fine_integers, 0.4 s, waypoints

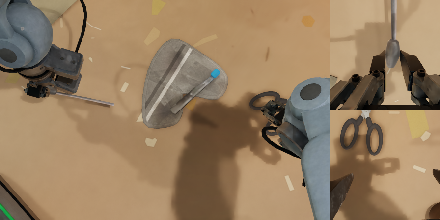R 499 -238 129, 17 -1 -99, -6 -100 0, 101. L 239 204 60, -4 12 -99, -86 -51 -2, 18. Camera 194 -197 960, 20 20 -96, 70 -71 0
49852,-23805,12868,31268,-960,2671,10125,23852,20419,6016,-26514,15173,1489,1816

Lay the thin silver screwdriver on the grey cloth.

49851,-23803,12868,31249,-944,2680,10131,30537,16017,6367,-22404,20291,455,0
